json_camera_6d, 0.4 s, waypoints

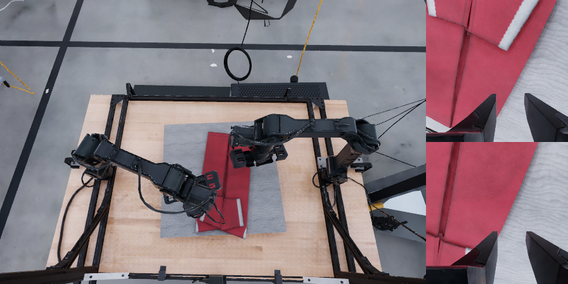R 145 82 910, -9 52 85, 97 -15 20, 24. L -50 154 879, 26 16 95, -93 31 20, 23. Camera 1038, 0 -40 -92
{"right": {"position": [0.145, 0.082, 0.910], "rotation": [-0.235, -0.839, 0.491, 0.968, -0.155, 0.200], "gripper": 0.024}, "left": {"position": [-0.050, 0.154, 0.879], "rotation": [0.264, 0.937, -0.229, -0.929, 0.311, 0.199], "gripper": 0.023}}

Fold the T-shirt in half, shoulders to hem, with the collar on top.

{"right": {"position": [0.141, 0.146, 0.886], "rotation": [-0.571, -0.806, 0.156, 0.786, -0.482, 0.386], "gripper": 0.024}, "left": {"position": [-0.038, 0.195, 0.864], "rotation": [0.669, 0.633, -0.389, -0.625, 0.762, 0.166], "gripper": 0.024}}
